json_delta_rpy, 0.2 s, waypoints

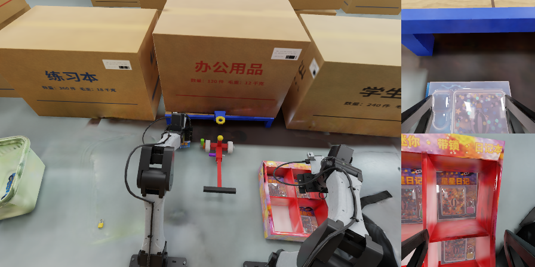R 280 -363 143, 27 -19 -95, 0 -98 19, 88. L 589 183 45, 70 2 -71, 2 -100 -1, 80. Camera -57 55 863, 62 2 -79, 5 -100 1

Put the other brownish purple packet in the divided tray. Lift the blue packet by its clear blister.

{"right": {"position": {"x": -1.3, "y": 0.3, "z": 7.3}, "rotation": {"roll": -0.8, "pitch": -0.8, "yaw": 0.0}, "grip": 0.89}, "left": {"rotation": {"roll": 0.1, "pitch": 0.1, "yaw": 0.1}, "grip": 0.41}}
